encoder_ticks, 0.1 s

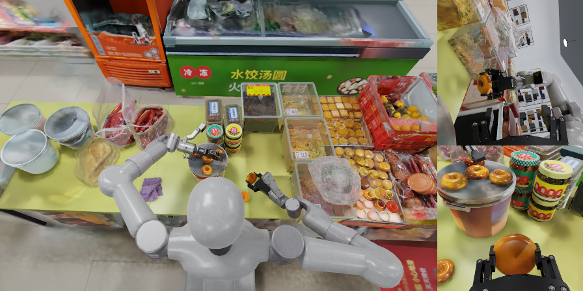R joints 87 96 -128 -134 54 -8 -3, 354 -154 192, 69 63 -35, 70 -70 11, 52. L joints -89 39 112 -72 -122 52 -61, 419 12 292, -24 -97 -8, -23 -2 97, 70. Camera -121 -10 1284, 52 3 -85, 4 -100 -1
3041,3146,591,523,2666,1960,2009,52,1034,2489,3322,1232,654,2638,1353,70

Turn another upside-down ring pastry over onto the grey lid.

3038,3137,584,522,2653,1940,1991,11,1045,2486,3321,1227,633,2639,1354,70
